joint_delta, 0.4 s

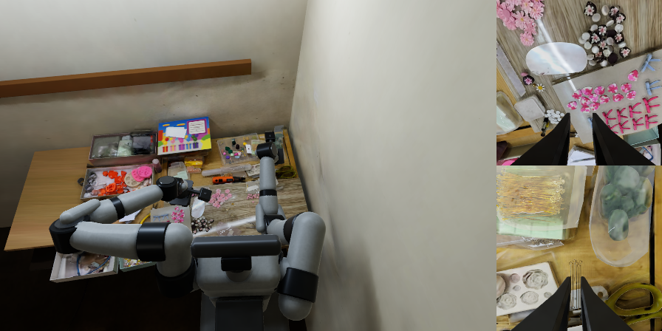R joints -9 -19 0 -95 -46 83 -32, 569 -133 38, 42 2 -91, 7 -100 1, 10. L joints -61 75 -78 -132 -9 38 -61, 324 213 122, 0 1 -100, -99 16 0, 20. Camera -188 -23 1191, 54 -1 -84, -2 -100 0

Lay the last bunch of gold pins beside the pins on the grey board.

R538588420380498504456497 L500500500500500500500501
